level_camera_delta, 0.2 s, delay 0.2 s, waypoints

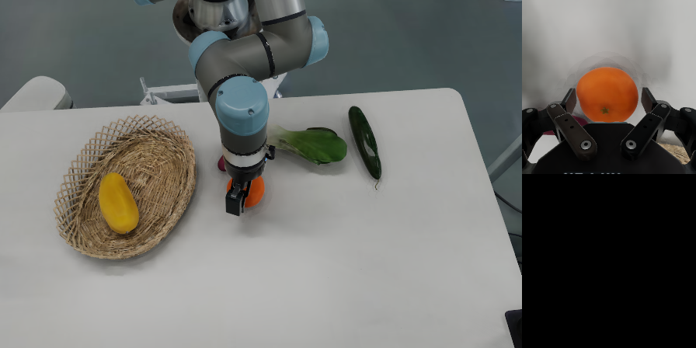R -17 848 391, 0 100 0, -31 0 -95, 87. Camera 869, 1 89 45, 100 -2 0

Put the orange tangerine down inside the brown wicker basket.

R499507501500500500500
